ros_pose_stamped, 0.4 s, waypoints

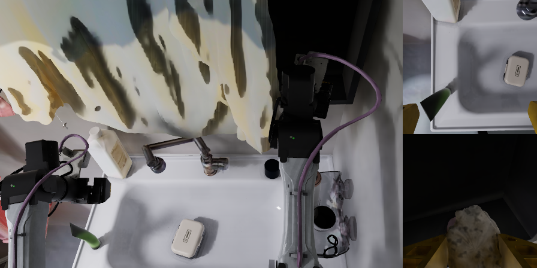R 477 -284 450, 90 -27 -35, -29 -96 -1, 39. L 275 277 294, 45 1 -89, 2 -100 0, 94. Camera -100 -189 1035, 59 19 -79, 11 -98 -16
right_pose: {position: {x: 0.4768, y: -0.2844, z: 0.4505}, orientation: {x: 0.813, y: -0.123, z: 0.564, w: 0.078}}
right_gripper: {position: 0.0393}
left_pose: {position: {x: 0.2748, y: 0.2772, z: 0.2937}, orientation: {x: -0.973, y: -0.009, z: -0.229, w: 0.002}}
left_gripper: {position: 0.0944}

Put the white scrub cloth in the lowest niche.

right_pose: {position: {x: 0.5135, y: -0.2806, z: 0.4277}, orientation: {x: 0.834, y: -0.094, z: 0.539, w: 0.064}}
right_gripper: {position: 0.0342}
